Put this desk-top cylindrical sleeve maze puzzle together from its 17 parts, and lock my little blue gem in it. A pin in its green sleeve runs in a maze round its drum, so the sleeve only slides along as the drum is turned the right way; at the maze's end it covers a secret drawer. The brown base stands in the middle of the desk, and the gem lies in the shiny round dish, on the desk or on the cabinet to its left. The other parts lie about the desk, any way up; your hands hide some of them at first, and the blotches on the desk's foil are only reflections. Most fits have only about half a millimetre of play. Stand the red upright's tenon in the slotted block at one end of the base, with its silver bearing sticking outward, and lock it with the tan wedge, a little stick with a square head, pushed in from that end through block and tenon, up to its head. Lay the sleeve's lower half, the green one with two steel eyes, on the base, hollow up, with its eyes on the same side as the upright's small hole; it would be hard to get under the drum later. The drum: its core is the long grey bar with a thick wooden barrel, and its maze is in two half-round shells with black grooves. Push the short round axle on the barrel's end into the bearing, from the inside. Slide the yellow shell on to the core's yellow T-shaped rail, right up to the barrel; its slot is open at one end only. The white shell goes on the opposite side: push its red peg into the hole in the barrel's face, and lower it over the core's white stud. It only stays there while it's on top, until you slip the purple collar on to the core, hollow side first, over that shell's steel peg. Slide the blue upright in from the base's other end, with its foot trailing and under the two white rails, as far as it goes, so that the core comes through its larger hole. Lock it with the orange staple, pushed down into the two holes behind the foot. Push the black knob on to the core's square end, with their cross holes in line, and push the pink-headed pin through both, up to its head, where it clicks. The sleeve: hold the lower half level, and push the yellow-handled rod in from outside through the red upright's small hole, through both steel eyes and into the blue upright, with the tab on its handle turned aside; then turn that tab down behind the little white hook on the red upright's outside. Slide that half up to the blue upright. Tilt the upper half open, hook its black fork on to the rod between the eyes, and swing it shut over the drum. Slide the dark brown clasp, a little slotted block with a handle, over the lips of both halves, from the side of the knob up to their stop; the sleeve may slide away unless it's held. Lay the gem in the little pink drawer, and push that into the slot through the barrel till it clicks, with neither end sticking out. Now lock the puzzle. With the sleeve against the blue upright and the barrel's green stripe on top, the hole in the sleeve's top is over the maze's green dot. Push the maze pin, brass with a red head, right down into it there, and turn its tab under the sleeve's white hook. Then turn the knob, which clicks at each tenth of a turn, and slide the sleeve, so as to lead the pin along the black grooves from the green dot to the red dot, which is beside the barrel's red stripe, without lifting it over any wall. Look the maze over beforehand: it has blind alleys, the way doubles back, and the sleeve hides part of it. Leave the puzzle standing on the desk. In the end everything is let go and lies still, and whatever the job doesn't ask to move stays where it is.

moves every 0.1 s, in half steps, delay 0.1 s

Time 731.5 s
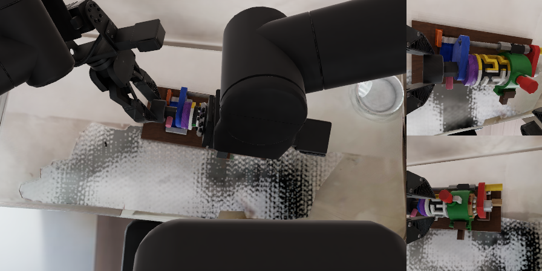C578 R505676291493596525484524404025e573575285 L474701304543583465489467406044e397615266

R490542455492500499500
R493538459494500498500
R501544468496498498479e496550502
R500552476500498500479e502562500
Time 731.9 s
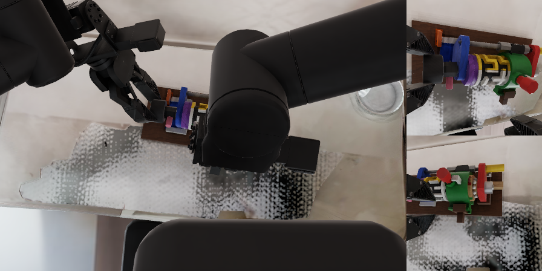C578 R503682284493597522485521403018e570580286 L474701304543583465489467406044e397615266

R502550472498500502487
R501542484
R502538494
R502534496
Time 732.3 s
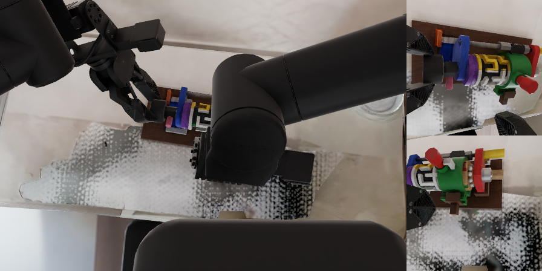C578 R503691282492597522485521403000e571588286 L474701304543583465489467406044e397615266

R500520494
R500516496e502532496
R500518498e504534494
R498518496
